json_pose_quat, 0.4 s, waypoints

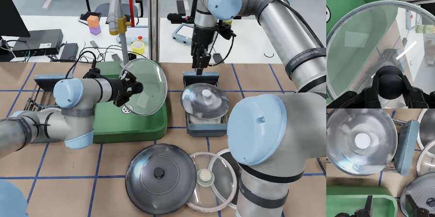R 618 -168 312, -22 4 -98, -96 -18 21, 48. L 561 72 268, 63 -50 -59, 49 -34 80, 33. Camera -11 -5 869, 62 -4 -79, -2 -100 3
{"right": {"position": [0.618, -0.168, 0.312], "rotation": [0.055, 0.762, -0.638, -0.097], "gripper": 0.048}, "left": {"position": [0.561, 0.072, 0.268], "rotation": [0.409, 0.796, 0.405, 0.189], "gripper": 0.033}}

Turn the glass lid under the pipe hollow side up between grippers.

{"right": {"position": [0.555, -0.058, 0.416], "rotation": [0.112, 0.525, -0.821, -0.194], "gripper": 0.046}, "left": {"position": [0.485, 0.003, 0.293], "rotation": [0.552, 0.679, 0.376, 0.305], "gripper": 0.000}}
